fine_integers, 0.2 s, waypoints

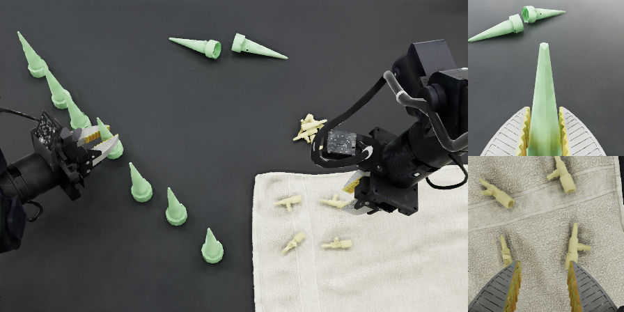R 261 -157 81, -2 42 -91, 97 -22 -12, 27. L 385 189 61, 62 -75 -23, -77 -64 -2, 17. Camera -15 1 716, 48 0 -88, -4 -100 -2
26125,-15690,8112,-21842,-16982,-3494,2654,38549,18908,6074,19193,-9250,15302,1664

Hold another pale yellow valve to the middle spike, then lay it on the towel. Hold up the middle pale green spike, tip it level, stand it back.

28259,-15370,7728,-24272,-14297,-2082,2772,38212,19563,4652,19637,-8835,14968,0
